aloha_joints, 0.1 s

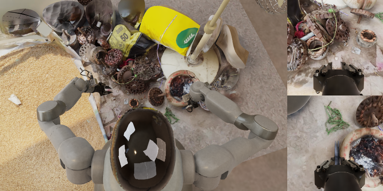R joints -12 37 -51 92 -25 -19 -66, 394 -284 150, 1 -5 -100, 91 41 -1, 17. L joints 16 -49 56 -44 -36 -7 40, 502 252 54, 21 -53 -82, -93 -38 1, 28. Camera -4 -2 1552, 31 2 -95, 5 -100 0
[0.278, -0.861, 0.981, -0.763, -0.636, -0.117, 0.707, 0.29, -0.213, 0.640, -0.886, 1.611, -0.433, -0.337, -1.158, 0.17]

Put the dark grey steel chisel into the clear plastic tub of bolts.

[0.278, -0.861, 0.981, -0.763, -0.636, -0.117, 0.707, 0.28, -0.210, 0.614, -0.859, 1.548, -0.402, -0.330, -1.150, 0.00]
